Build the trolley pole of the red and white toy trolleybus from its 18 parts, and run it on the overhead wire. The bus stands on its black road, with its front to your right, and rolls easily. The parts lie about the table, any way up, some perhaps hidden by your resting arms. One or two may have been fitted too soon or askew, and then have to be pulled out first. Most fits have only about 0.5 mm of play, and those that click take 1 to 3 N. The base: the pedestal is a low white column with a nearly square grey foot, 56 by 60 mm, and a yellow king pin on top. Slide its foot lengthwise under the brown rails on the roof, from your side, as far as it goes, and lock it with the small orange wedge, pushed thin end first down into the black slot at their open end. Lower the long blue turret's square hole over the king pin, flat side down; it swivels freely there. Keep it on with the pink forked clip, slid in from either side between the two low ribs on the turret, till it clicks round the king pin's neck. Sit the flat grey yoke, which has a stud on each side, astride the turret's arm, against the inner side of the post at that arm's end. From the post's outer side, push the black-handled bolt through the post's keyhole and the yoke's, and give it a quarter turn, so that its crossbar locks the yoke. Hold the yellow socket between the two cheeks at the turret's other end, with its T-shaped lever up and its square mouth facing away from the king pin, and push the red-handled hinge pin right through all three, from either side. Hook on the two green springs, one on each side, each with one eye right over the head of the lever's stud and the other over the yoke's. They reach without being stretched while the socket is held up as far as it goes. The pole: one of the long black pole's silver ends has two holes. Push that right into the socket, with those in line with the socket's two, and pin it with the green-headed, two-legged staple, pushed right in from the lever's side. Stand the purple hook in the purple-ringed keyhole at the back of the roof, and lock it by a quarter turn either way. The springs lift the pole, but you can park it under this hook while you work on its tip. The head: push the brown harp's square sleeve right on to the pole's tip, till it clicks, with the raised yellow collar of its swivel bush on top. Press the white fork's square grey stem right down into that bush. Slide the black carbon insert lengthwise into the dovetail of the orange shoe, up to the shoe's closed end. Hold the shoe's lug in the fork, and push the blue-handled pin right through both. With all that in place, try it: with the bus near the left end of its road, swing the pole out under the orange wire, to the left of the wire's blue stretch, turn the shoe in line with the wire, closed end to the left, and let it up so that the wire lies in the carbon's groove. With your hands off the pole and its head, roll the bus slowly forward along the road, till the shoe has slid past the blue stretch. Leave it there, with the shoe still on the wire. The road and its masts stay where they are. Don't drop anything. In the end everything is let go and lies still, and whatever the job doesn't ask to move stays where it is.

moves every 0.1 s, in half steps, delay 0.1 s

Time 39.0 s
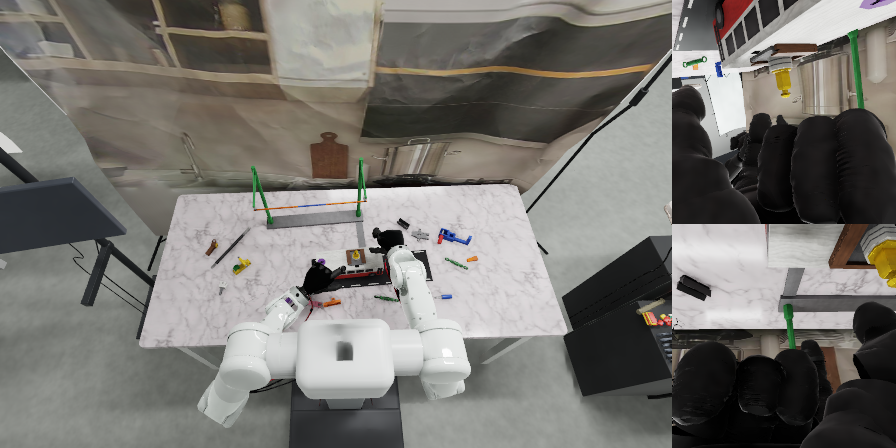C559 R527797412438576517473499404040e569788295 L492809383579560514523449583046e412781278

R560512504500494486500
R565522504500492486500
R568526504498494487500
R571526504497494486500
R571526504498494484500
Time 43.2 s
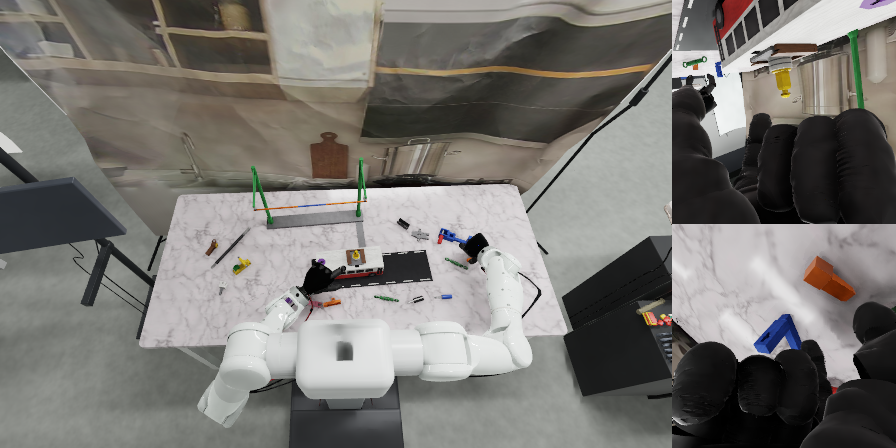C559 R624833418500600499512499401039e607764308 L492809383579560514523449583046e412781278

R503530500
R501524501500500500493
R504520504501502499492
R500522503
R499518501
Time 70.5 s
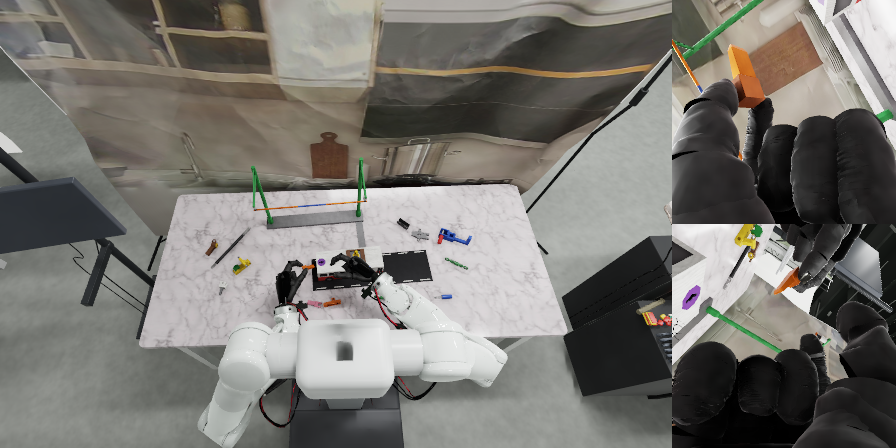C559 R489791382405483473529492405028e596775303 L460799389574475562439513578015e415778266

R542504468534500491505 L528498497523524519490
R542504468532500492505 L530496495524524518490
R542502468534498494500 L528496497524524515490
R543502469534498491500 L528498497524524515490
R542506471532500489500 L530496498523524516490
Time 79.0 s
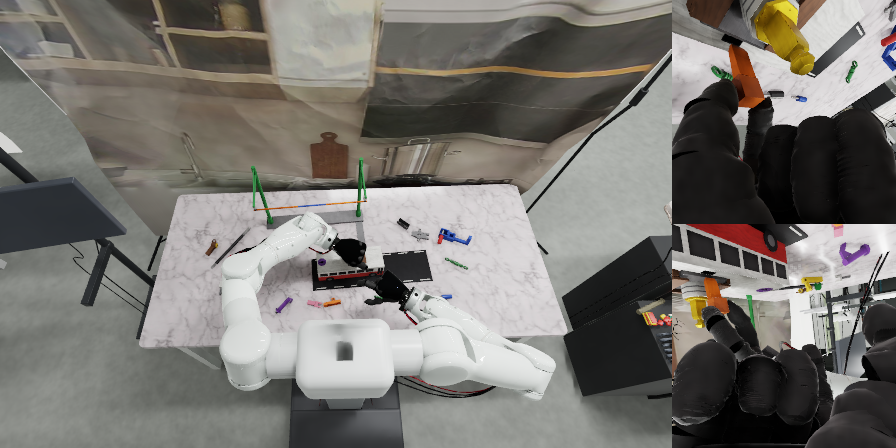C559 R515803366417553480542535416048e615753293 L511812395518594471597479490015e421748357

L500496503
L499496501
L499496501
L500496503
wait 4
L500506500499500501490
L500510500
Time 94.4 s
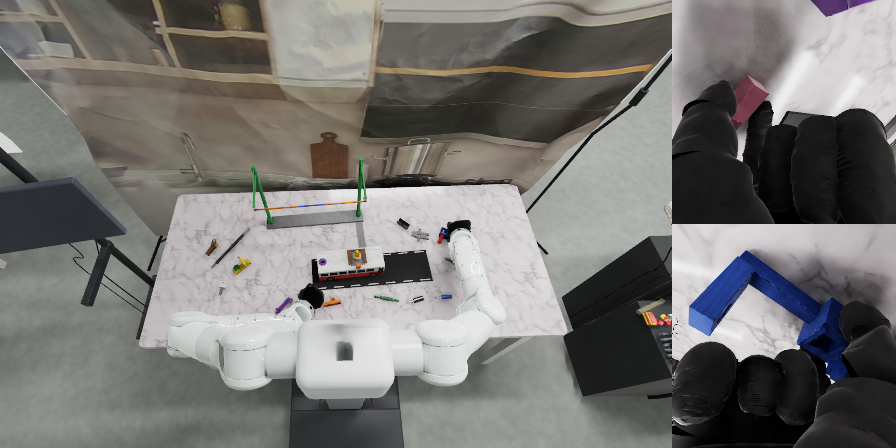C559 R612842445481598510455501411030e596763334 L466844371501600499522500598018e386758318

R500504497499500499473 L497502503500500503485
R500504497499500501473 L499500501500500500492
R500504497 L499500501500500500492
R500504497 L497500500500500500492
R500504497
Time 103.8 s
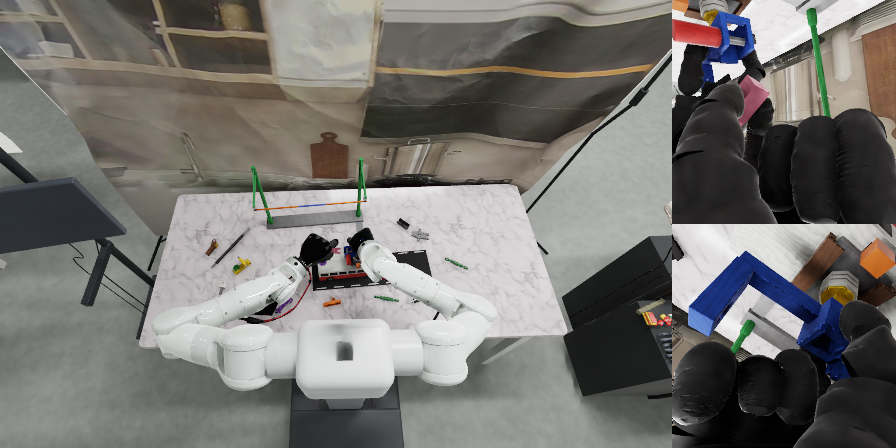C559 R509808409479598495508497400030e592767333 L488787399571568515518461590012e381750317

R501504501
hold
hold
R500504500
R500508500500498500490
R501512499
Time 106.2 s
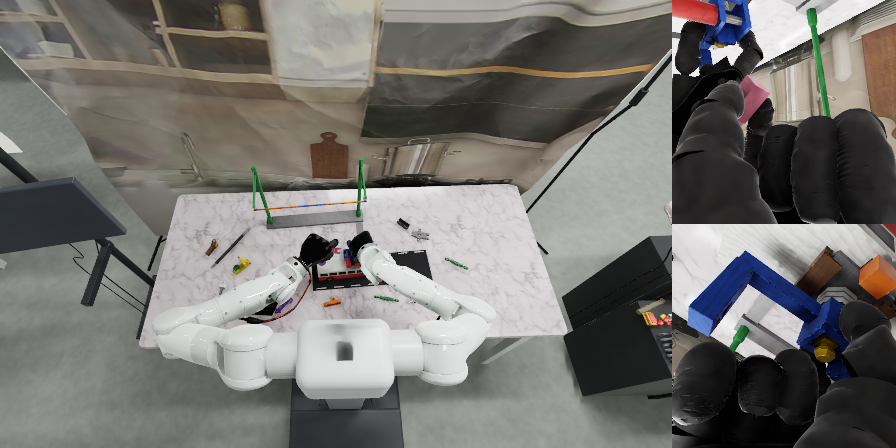C559 R509813409479598495511498401030e592768332 L488787399571568515518461590012e381750317

R500500500499474499490
R500500500499474499490
R501500499500486500490
hold
hold
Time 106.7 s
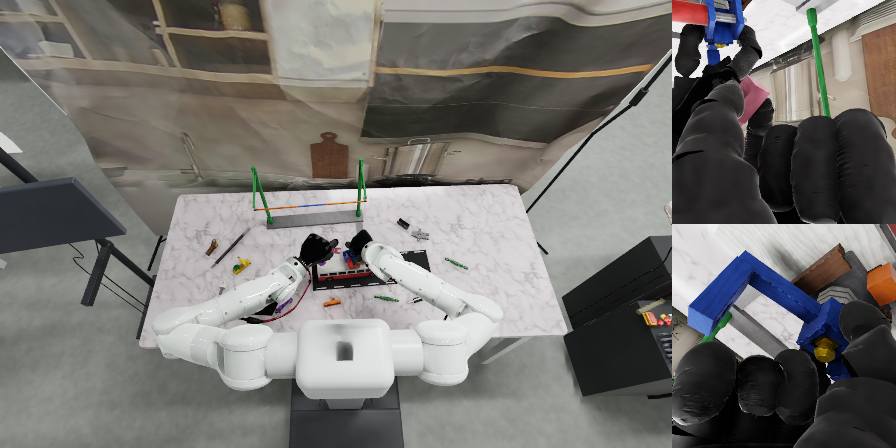C559 R509813409480598492528498404030e595766331 L488787399571568515518461590012e381750317

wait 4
R500500500500500500517
R500500500500500500517
R500500500500500500514
hold
hold
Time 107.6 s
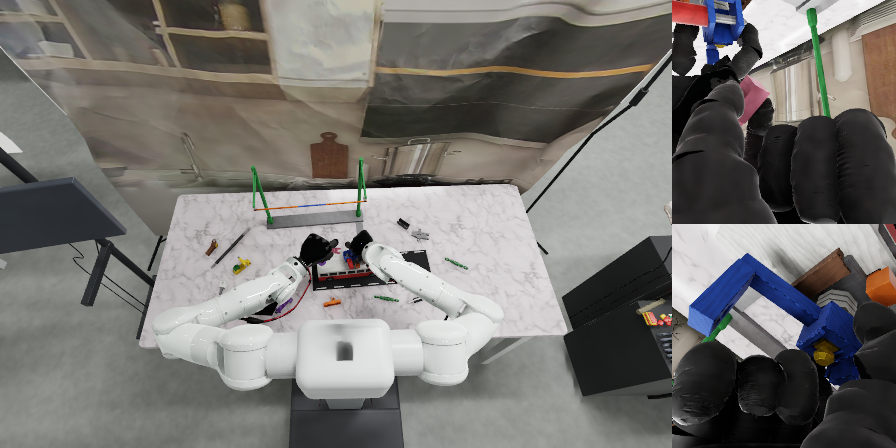C559 R509813409481598492528497404041e595765331 L488787399571568515518461590012e381750317

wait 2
R499482501
R501464501
R503452506
R504450507
R503468506
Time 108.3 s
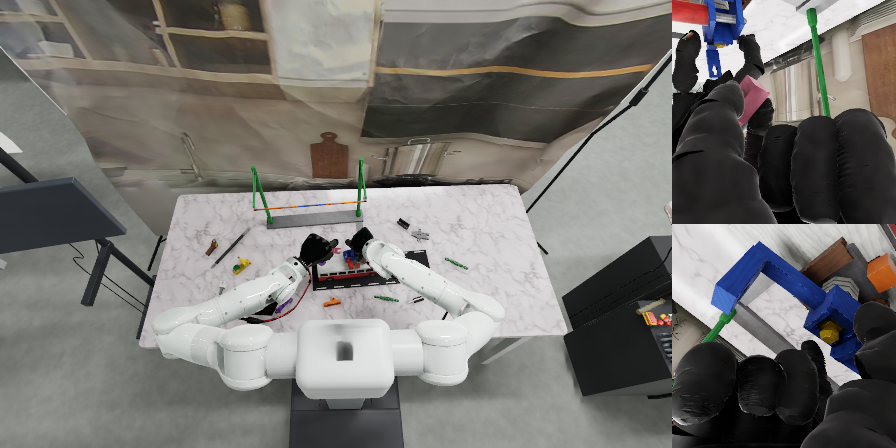C559 R509807409481598491528497404041e596764332 L488787399571568515518461590012e381750317

R502486504
hold
hold
Re488522486
Re474544472
R497500497e462554464
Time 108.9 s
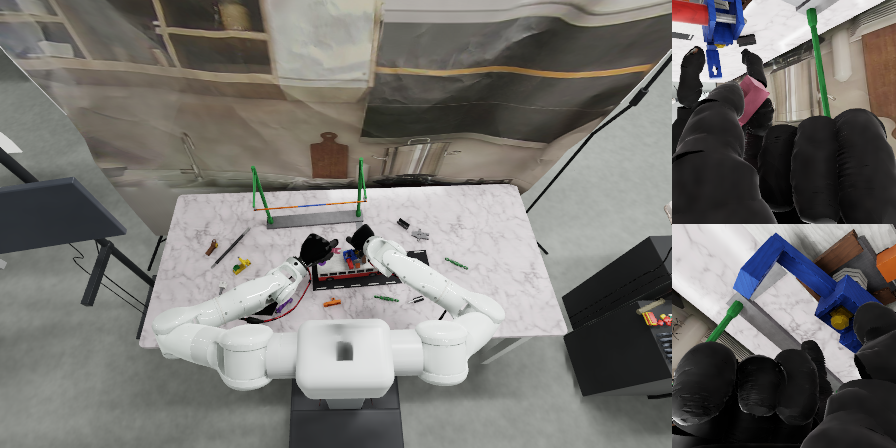C559 R510804410481598492528498404041e595765331 L488787399571568515518461590012e381750317

Re458554463
Re458548466
R507502501
R510504501
R507504501
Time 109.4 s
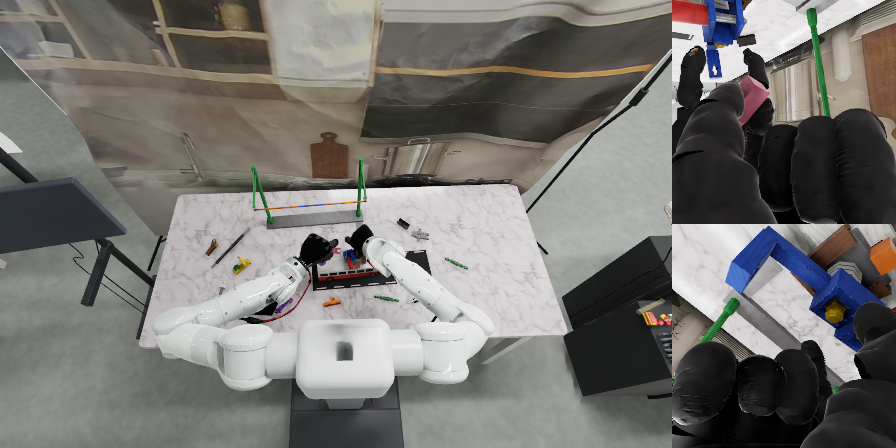C559 R509804410480598492528498404041e590773326 L488787399571568515518461590012e381750317

R504502498
R503502500
hold
hold
hold
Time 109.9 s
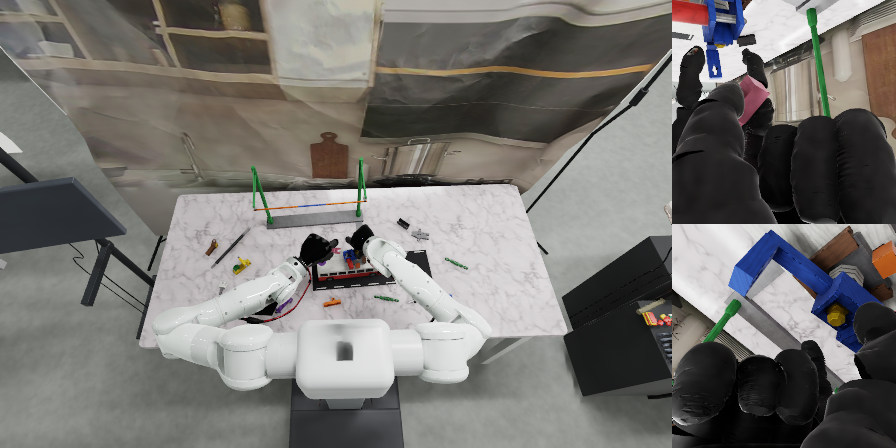C559 R509804410480598492528498404041e589775324 L488787399571568515518461590012e381750317

R520482491500498514500 L507510513503510511492
R538462484503496528500 L515520525505522521492
R555452483506498531500 L516520535508526524492
R552454481505498532500 L514518538508526524492
R552454481503498531505 L515520536506526525492
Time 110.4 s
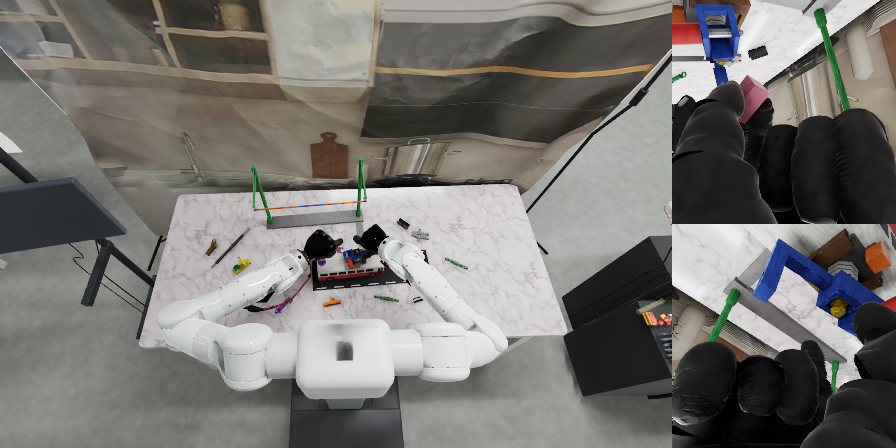C559 R516797406461592493530506405041e598771315 L491792403563578507538462585012e384751323

R552456481503498531505 L515518536509526525492
R552454481505498532500 L516518538508526524492
R553456479503498531500 L515520536508526524492
R552456481503498531500 L516520538508526524492
R550458479505498532500 L518520536508526524492
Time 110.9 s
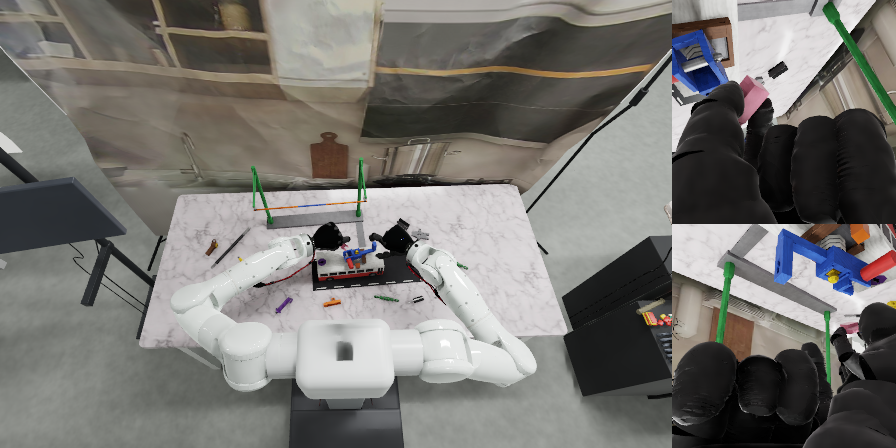C559 R527784401435576494530518406045e608763300 L495798411544590498565469570012e391750335

R535480489503500517500 L518518536508526524492
R516500498 L516518535508526524492
L518518536508526524492
L519518535506526525492
L519520535506526525492
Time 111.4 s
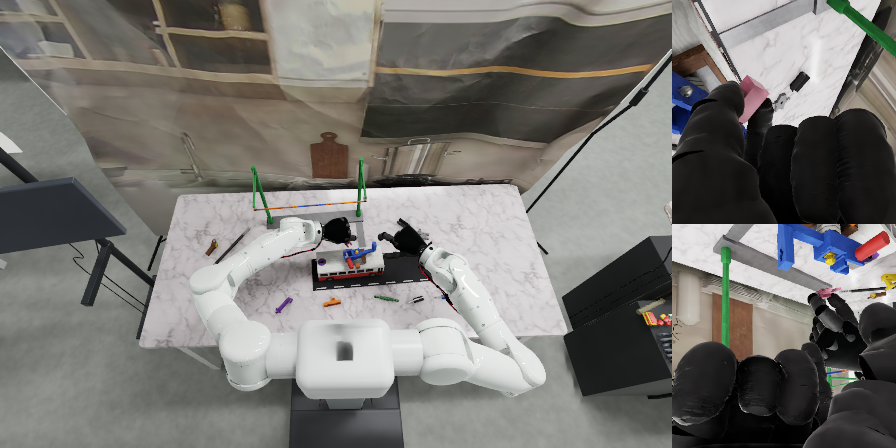C559 R533780399427569495528523407045e611760294 L499804419522597495585483549012e402747348

L518518534508524524492
L510510524506514514492
L509508517503512511492
L509514514503514514492
L513510512505512513492
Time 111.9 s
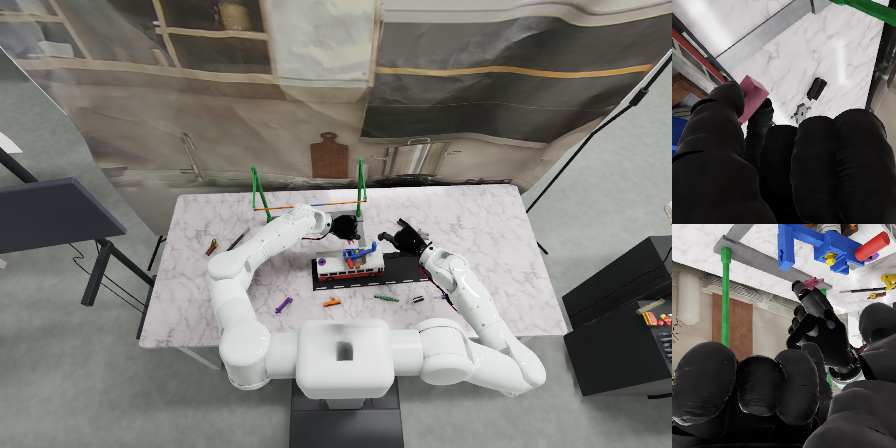C559 R533780399427569495528523407045e611760294 L502808424506600497594495533012e414743357

L509508503502506507492
L507506493
L505506489501502501492
L508506486
L505508489
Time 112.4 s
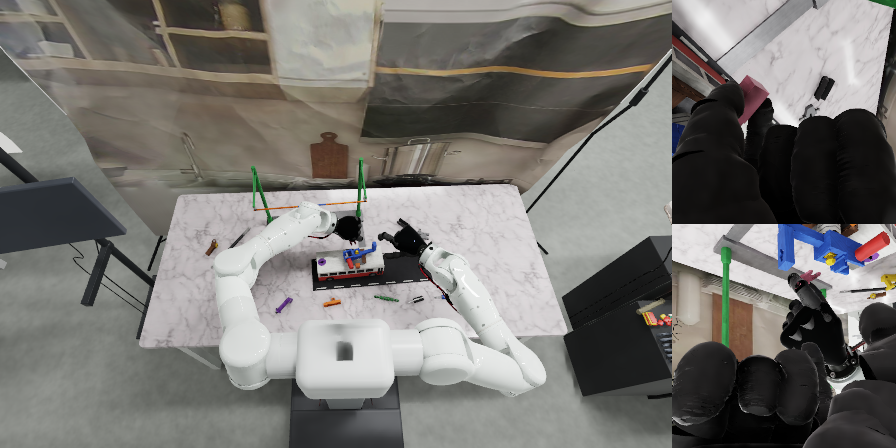C559 R533780399428569495528523407045e611760294 L504809424501600499596499529012e417742358

L504504493
L501502496
hold
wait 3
L503500494503502503492
L507500490504504504492
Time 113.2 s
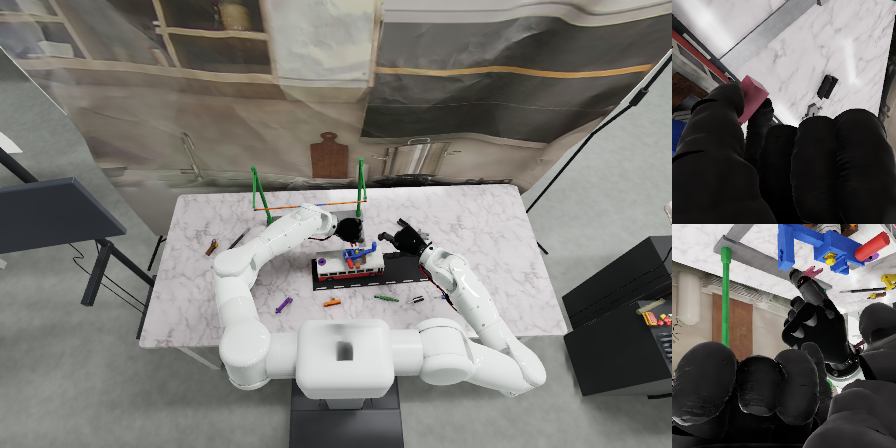C559 R533780399428569495528523407045e611760294 L504810423501600499596500529012e417743358

L507498487
L504498490
L503498491
L504500490
L504500490
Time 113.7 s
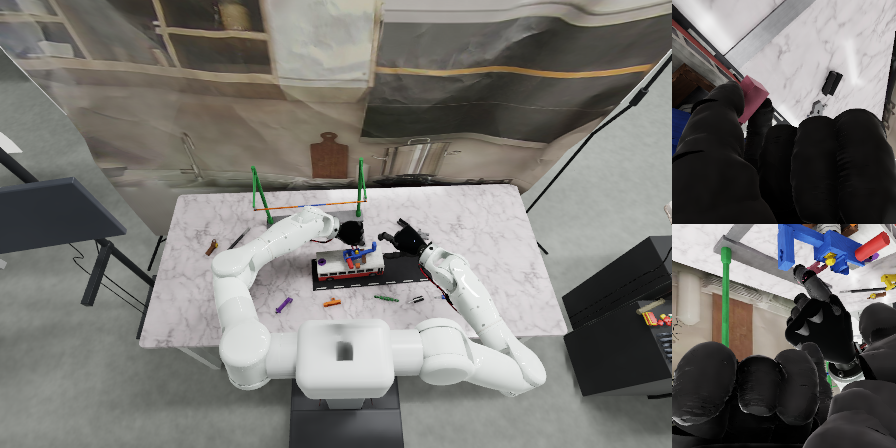C559 R533780399428569495528523407045e611760294 L505810420499600501596501527012e416743358

L505500489
L504500490
L501500496
hold
hold
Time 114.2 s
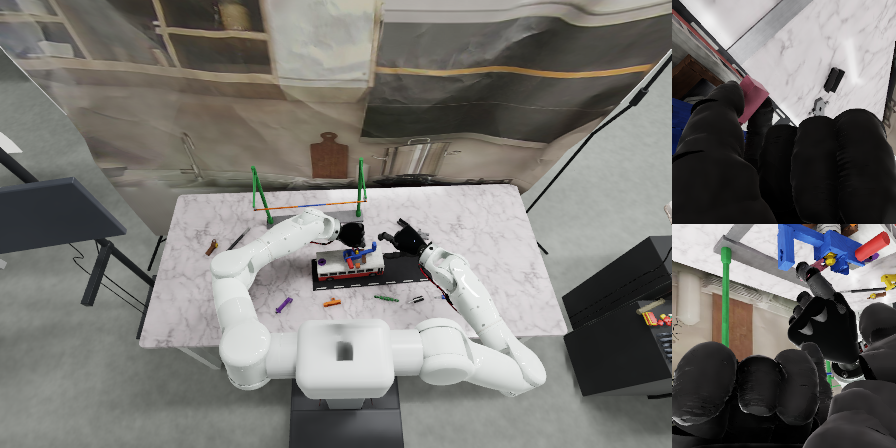C559 R533780399428569495528523407045e611760294 L506810419499600501596500527012e415743357

hold
L501500499
L501500496500498503492
L503500494
L503500491
L503500489
L503500489
L504500493
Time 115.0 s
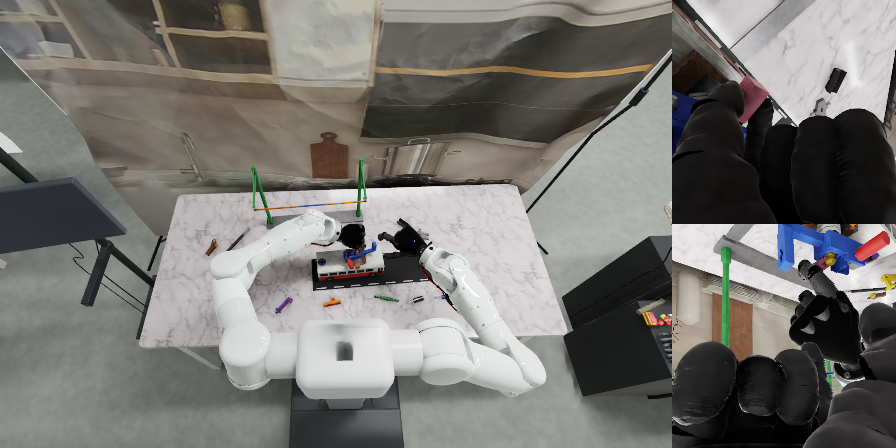C559 R533780399428569495528523407045e611760294 L506810417498600501596502528012e414743357

hold
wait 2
L503500494
L504500490
L504500487
L505500486
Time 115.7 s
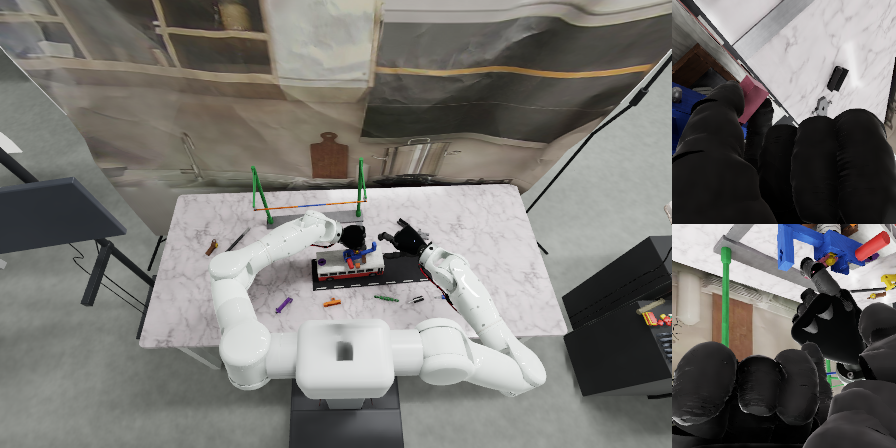C559 R533780399428569495528523407045e611760294 L507810416498600501596502528012e414744356

L503500491
L501500496
hold
hold
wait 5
L504500498500516500492
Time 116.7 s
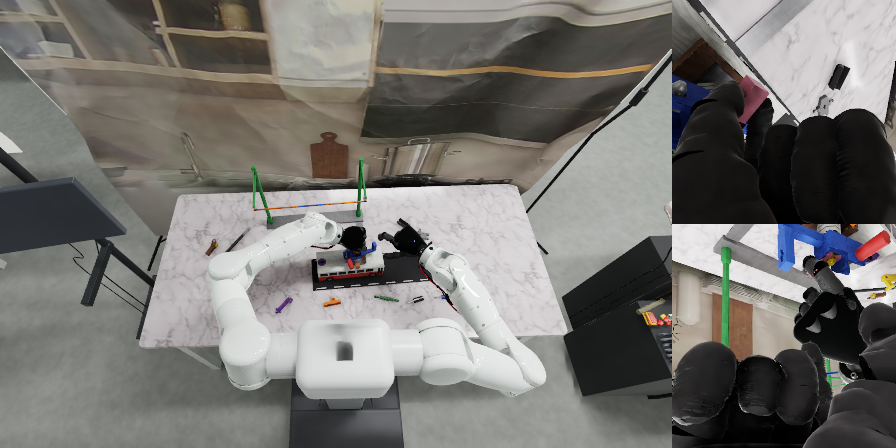C559 R533780399428569495528523407045e611760294 L507810415498600501596502528012e414743357

L507500501500532500492
L507502507500538503492
L504502510500536503492
L500500508501520501492
L497500509
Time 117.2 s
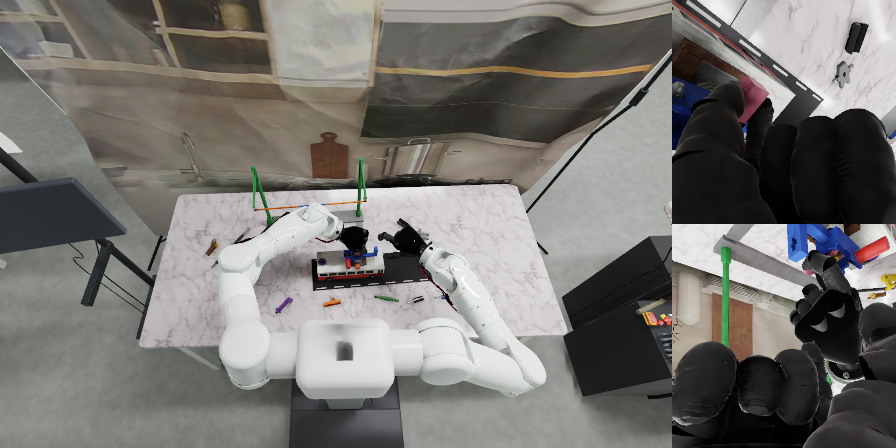C559 R533780399428569495528523407045e611760294 L509810414499600501600501501012e421739361

L497500509
L497500509
L497500509
L496500507
L497500506
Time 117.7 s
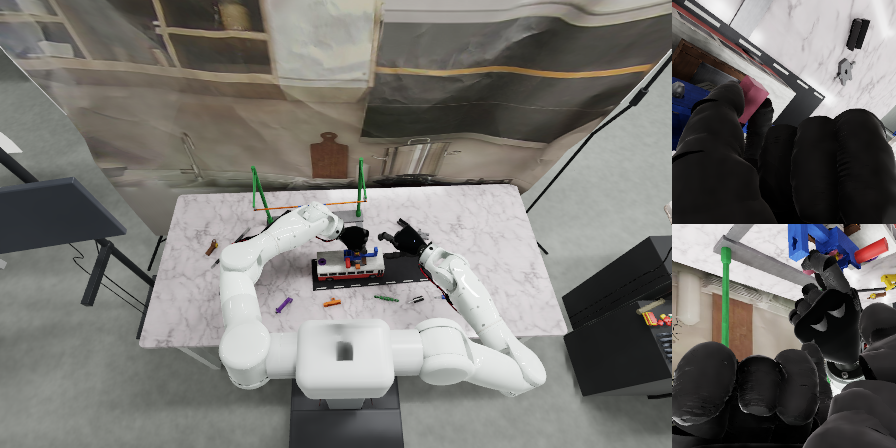C559 R533780399428569495528523407045e611760294 L509810414499600501600501500012e422739361

L497500506
L497500506
L497500503
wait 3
R516518518496506496500 L499500501500500500514
R529538536494512492500 L499500501500500500514
R535542542494514492500 L499500501500500500509
R533542540493514493500 L503486497
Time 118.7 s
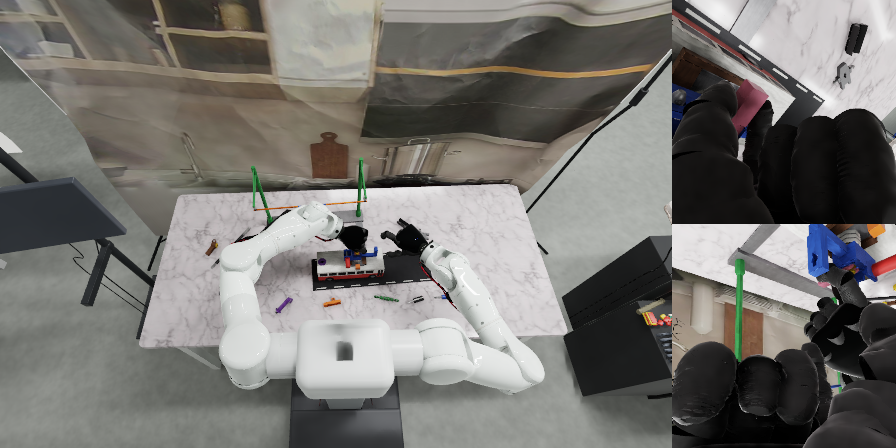C559 R537785403430572497525520405045e610761296 L509810415498600502600502500019e421738361

R536544546493516493500 L503474497
R532540542493514493500 L504468498
R532540542494514492500 L507466498
R535542545494516492500 L506466497
R533542540493514493500 L504468498e494472506
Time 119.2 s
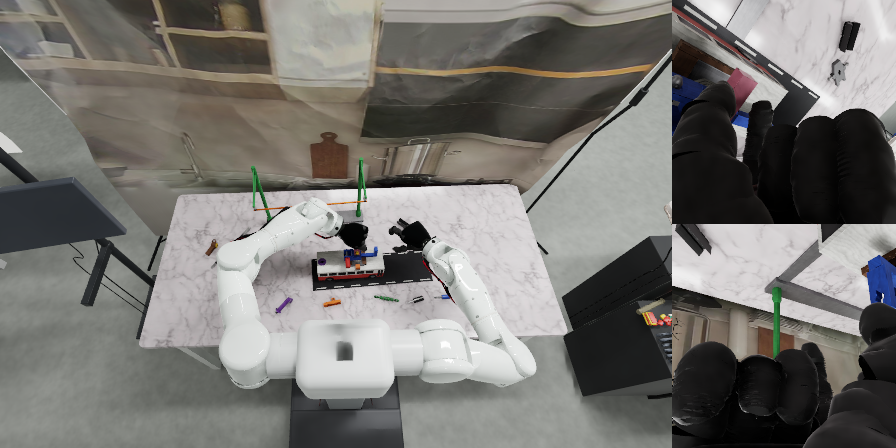C559 R545795414436577501514513402045e608764301 L509805415498600502600502500020e420736361

R532542542493514493500 L504480498e497474506
R535544545494516492500 L499494499
R532540542494514492500 L501500496
R532540542493514493500 L503498497
R535544545494516492500 L504498496
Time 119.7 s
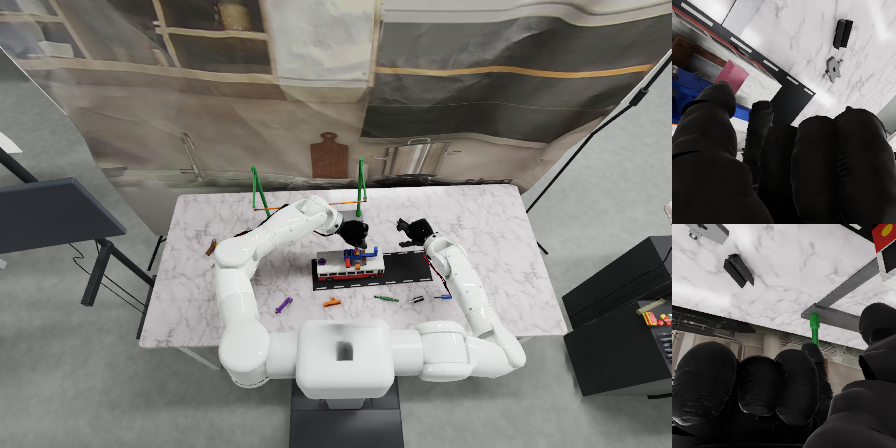C559 R554806424442581504502507400045e604768308 L509802415498600502600502500020e419733362

R532542542494514492500 L504498496
R531542540493514493500 L503500497e503486503
R535542545493516493500 Le504484504
R531542540493514493500
R531542540494514492500
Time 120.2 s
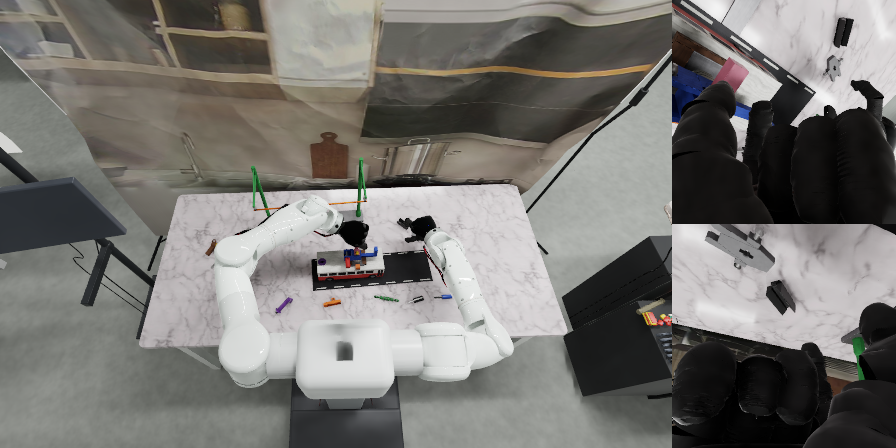C559 R563817434449586506490502401045e599770316 L509802415498600502600502500020e420731362

R532542542494514492500
R529538539493514493500
R518522525496510496500
R513520521497506497500
R515522519497506497500
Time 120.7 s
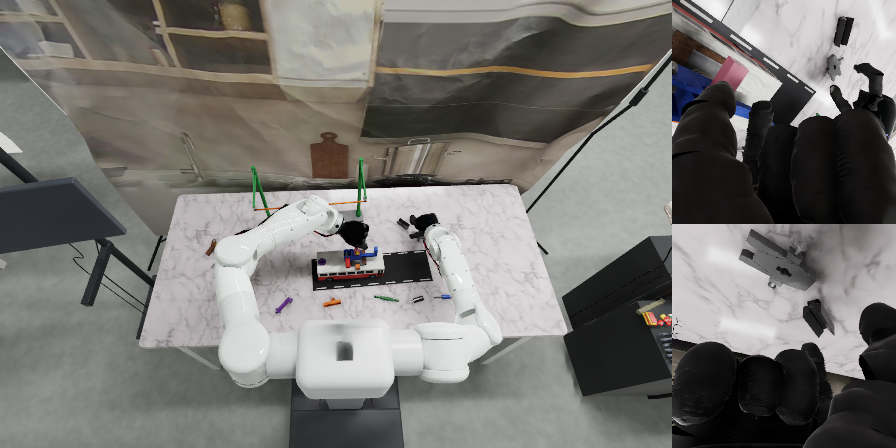C559 R570825443456589507480498402045e594772324 L509802414498600502600502500020e420731362

R513520518497506497500
R509516517497506497500 Le503486503
R507512515499506499500 Le503486503
R506510511499504499500
R507510510
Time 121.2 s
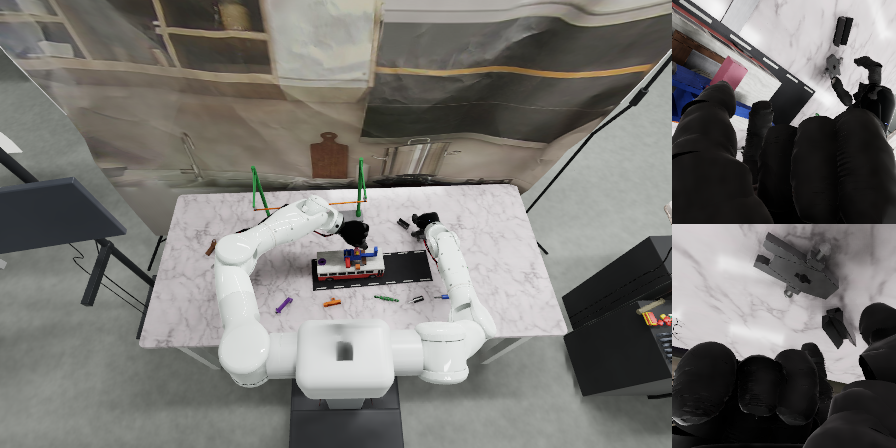C559 R573829446458590507475497403045e591771328 L509802415498600502600502500020e420729363

R506510511499504499500
R504510510
R502508507499502499500
R502504504
R497502503
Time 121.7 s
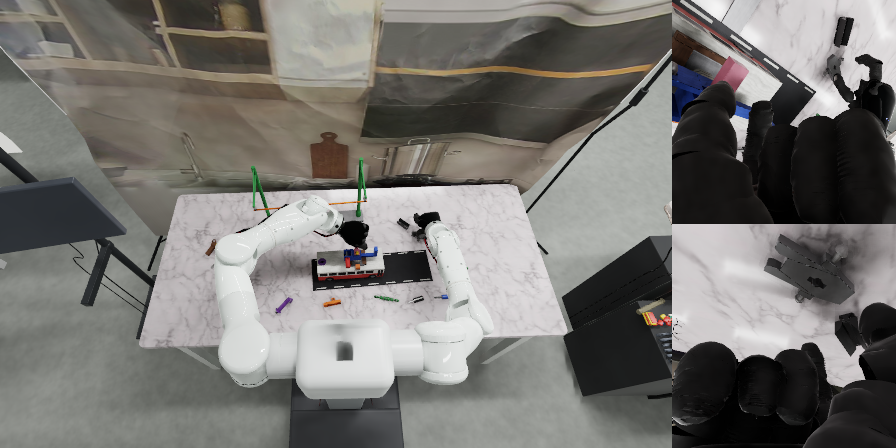C559 R575831448460591508473496404045e589771330 L509802415498600502600502500020e420729363

R496502502
R496502502
hold
hold
hold
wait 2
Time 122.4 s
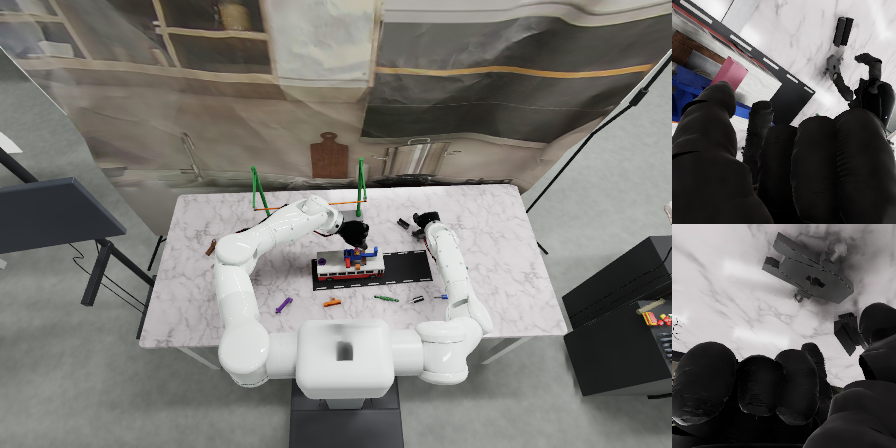C559 R574832449460591507473496404045e589771331 L509802415499600502600502500020e420729363

hold
R497516500500502500493
R496530502501502499493
R496526499
R499520499500500500496
R499518501500500500495
R496520499
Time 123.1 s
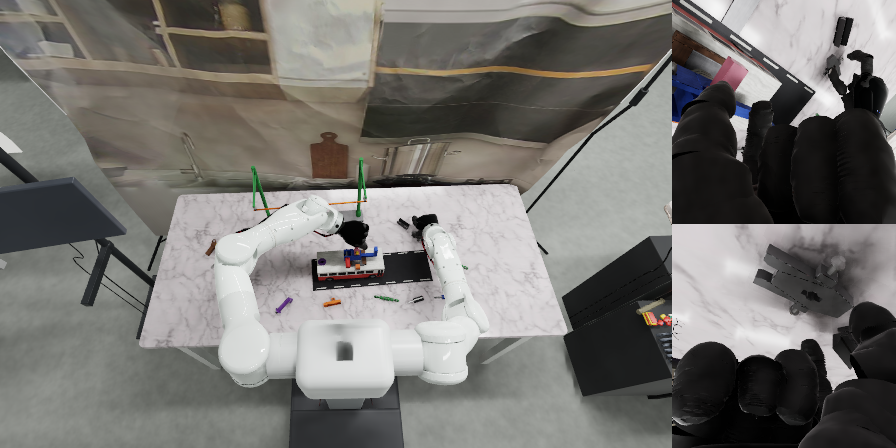C559 R574837449460591509472497404037e587772332 L509802415499600502600501500020e420729363

R497512500
R497510500
R497512500
R497512500
R497512500500500500489
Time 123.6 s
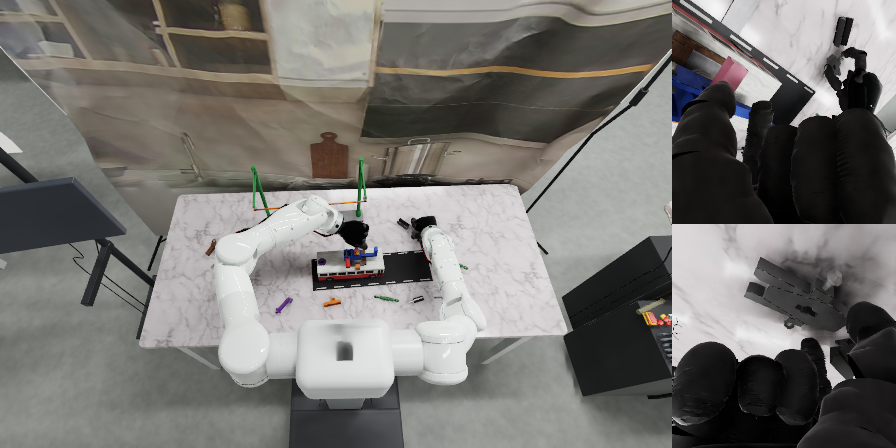C559 R573840449460591508472497404036e585772333 L509802415499600502600501500020e420729363

R496510502501500501489
R497508500500500500473
R500504500500500500477
R501502499500500500484
R500502497500500500484
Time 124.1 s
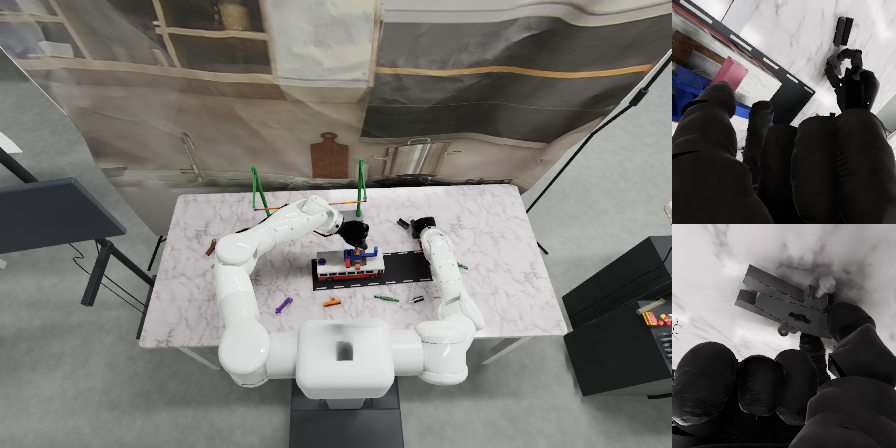C559 R572842449460591509472497404019e584773333 L509802415499600502600501500020e420729363

R500500497500500500484
hold
hold
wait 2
R503486500
R503472500
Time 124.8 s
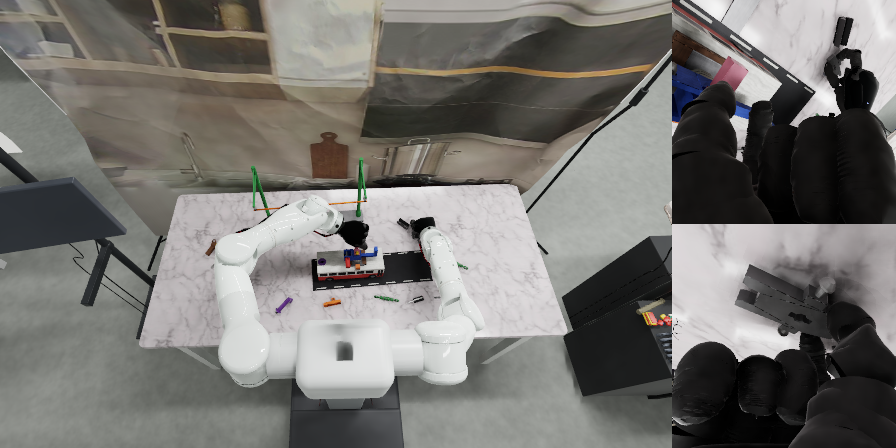C559 R572842449460591509473497404019e584773333 L509802415499600502600501500020e420729363

R502460504
R499458504
R500472503
R499488501
hold
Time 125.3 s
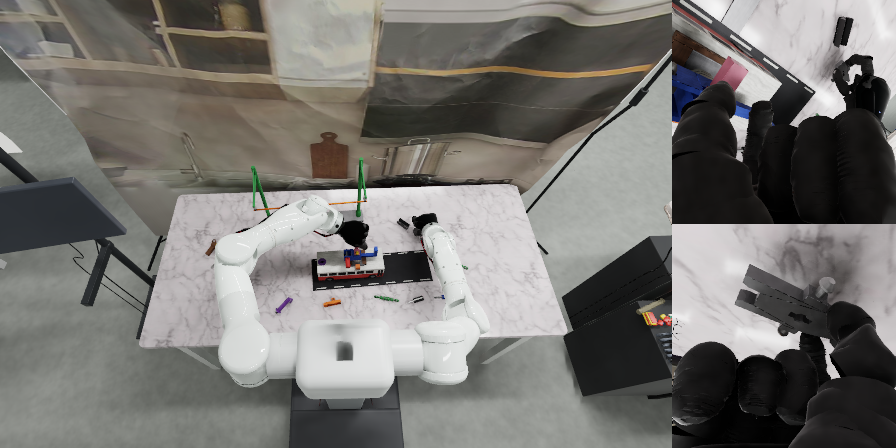C559 R573835449460591509472497404019e587772331 L509802415499600502600501500020e420729363

hold
R500496503
R500496503
R500496503
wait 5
R486478486502498513490 L501504470500500492510
R473454474505496524490 L502508441498502482510
R475458474505496521490 L497512436495502482505
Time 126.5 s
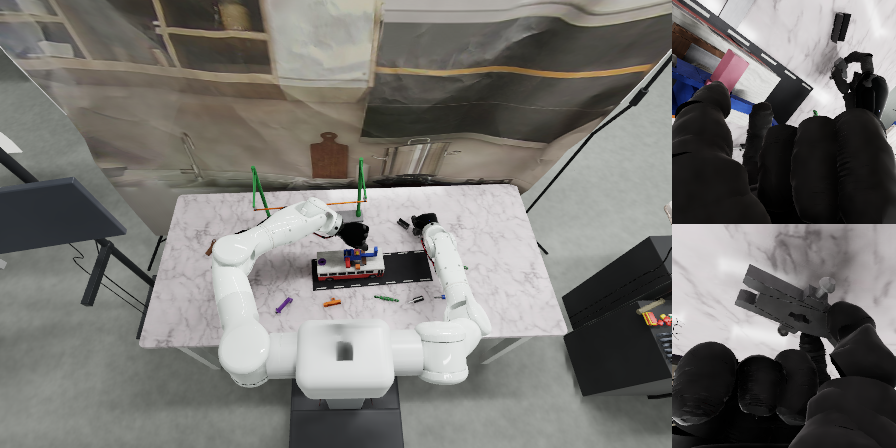C559 R571831448454588510473497404019e588772329 L509802411503600502600497500026e417730362

R474460472505496524490 L499510435495502482511
R468452467506496528490 L500508431495504479511
R477460472505498521490 L499510438495504482505
R474460472505498521490 L499512438495502482511
R470452468506496525490 L500512428497502477511
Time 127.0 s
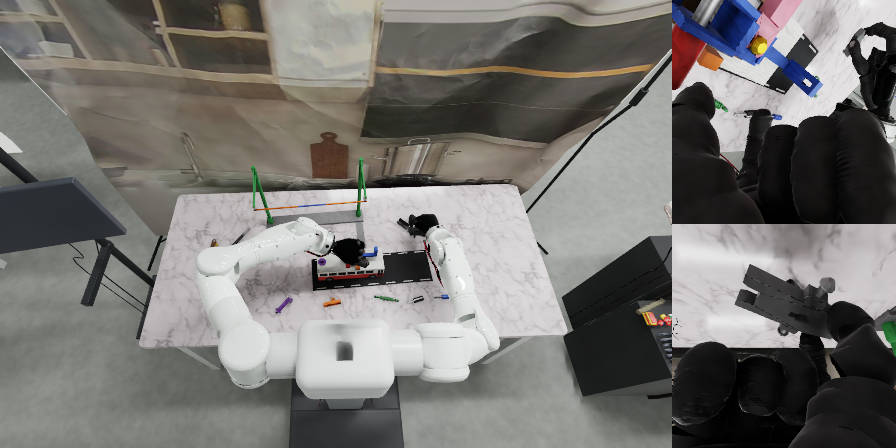C559 R564819441436576512476496403019e593774319 L509803396520598499598480498041e406735355

R475460471506496523490 L497514434497502483505
R475460471506496523490 L496510463496502493500
R470452468505496527490 L500504489e494514492
R475458474505498521490 Le497512494
R477458472506498523490
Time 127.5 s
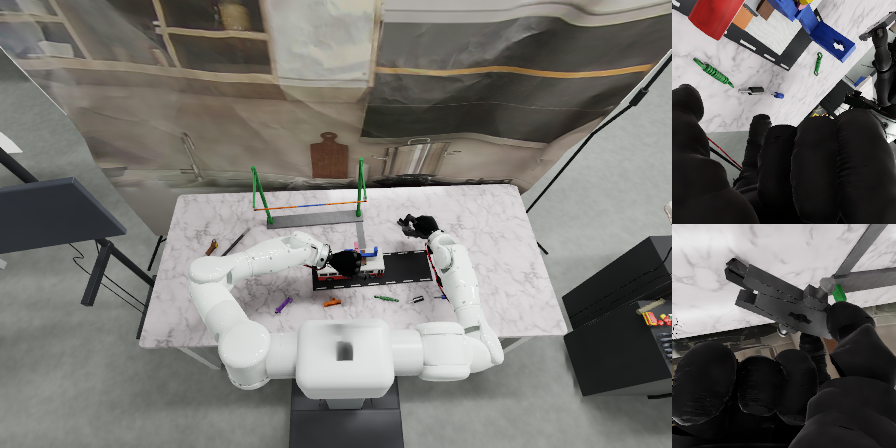C559 R557807434420558514480496402019e594776311 L510805387530595497595470496048e401739350

R470452468506496528490
R473462471506496523490 L496500502
R471460472506496523490
R468452470505496527490
R473458474505498524490
